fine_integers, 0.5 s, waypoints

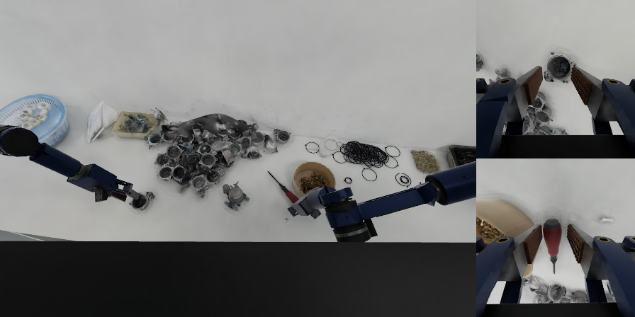R 300 -210 25, 29 -2 -96, -57 80 -19, 36. L 306 359 73, 0 -34 -94, 0 94 -34, 42. Base. Head 0 58. Camera 24 3 778, 52 0 -85, 0 -100 0
29981,-20963,2533,-9086,27124,-1667,3626,30632,35922,7253,55,30933,-5481,4241,0,0,0,-1,10119

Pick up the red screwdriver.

30176,-20968,1899,-9088,27124,-1678,0,30635,35920,7238,73,30943,-5485,4408,1,-2,4,1,10119
